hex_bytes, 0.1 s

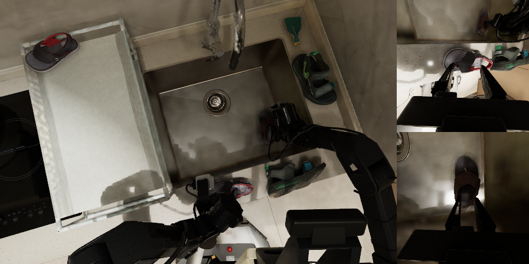R 319 977 156, -1 96 27, 100 0 5, 26. L 98 777 -67, 34 84 42, 87 -45 20, 53. Camera 1054, 3 99 15, 100 -3 0

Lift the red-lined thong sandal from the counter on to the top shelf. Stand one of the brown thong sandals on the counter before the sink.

800800800800800800B9C7EB7F57F98098D47C26E2
